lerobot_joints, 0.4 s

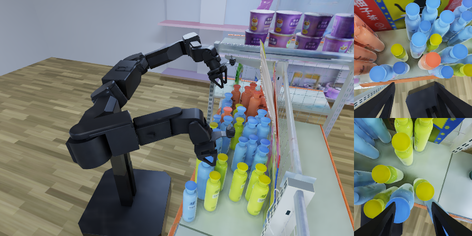R joints -119 74 111 -102 -97 -25 71, 558 -424 241, 41 1 -91, 4 -100 0, 53. L joints 107 -23 -87 101 97 59 -70, 615 36 314, 50 -18 -85, -35 -94 0, 57. Torso joints 40. Base. Camera 497 -962 770, -10 82 -56, 99 12 0
{"right_j1.pos": -118.5, "right_j2.pos": 73.7, "right_j3.pos": 111.1, "right_j4.pos": -102.0, "right_j5.pos": -96.5, "right_j6.pos": -24.7, "right_j7.pos": 71.3, "right_grip.pos": 53, "left_j1.pos": 107.2, "left_j2.pos": -22.8, "left_j3.pos": -87.4, "left_j4.pos": 100.9, "left_j5.pos": 97.5, "left_j6.pos": 58.6, "left_j7.pos": -69.8, "left_grip.pos": 57, "t1.pos": 40.0, "forward.pos": 0.0, "left.pos": 0.0, "turn_left.pos": 0.0}

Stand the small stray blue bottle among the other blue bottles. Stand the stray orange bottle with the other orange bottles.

{"right_j1.pos": -119.7, "right_j2.pos": 81.6, "right_j3.pos": 111.1, "right_j4.pos": -108.0, "right_j5.pos": -91.9, "right_j6.pos": -31.6, "right_j7.pos": 68.2, "right_grip.pos": 53, "left_j1.pos": 103.6, "left_j2.pos": -18.9, "left_j3.pos": -87.7, "left_j4.pos": 97.6, "left_j5.pos": 96.4, "left_j6.pos": 57.9, "left_j7.pos": -66.9, "left_grip.pos": 59, "t1.pos": 40.0, "forward.pos": 0.0, "left.pos": 0.0, "turn_left.pos": 0.0}
